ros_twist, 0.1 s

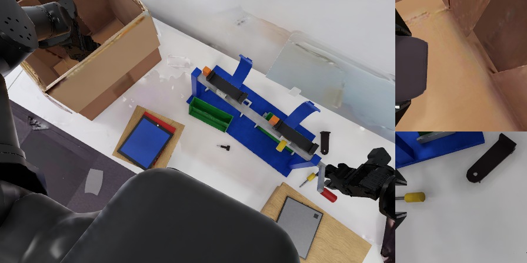R 380 -357 73, -4 19 -98, -39 -91 -16, 34. L 381 608 82, 10 18 -98, 66 -74 -7, 77. Camera 159 20 966, 17 9 -98, 47 -88 0

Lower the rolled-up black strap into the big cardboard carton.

right_twist: {linear: {x: -0.004, y: 0.003, z: -0.009}, angular: {x: 0.00, y: 0.00, z: 0.00}}
right_gripper: {position: 0.036}
left_twist: {linear: {x: -0.005, y: -0.004, z: -0.005}, angular: {x: 0.00, y: 0.00, z: 0.00}}
left_gripper: {position: 0.070}
